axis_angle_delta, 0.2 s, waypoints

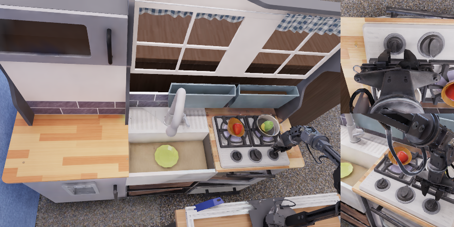R 255 -83 54, 1 -1 -100, -3 100 -1, 25. Camera -11 497 814, 47 -19 -86, -8 -98 18

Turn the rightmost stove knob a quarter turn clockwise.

position: -0.5 -0.7 -1.0; rotation: 0.54 0.49 -0.69 1.1; gripper: 2.4
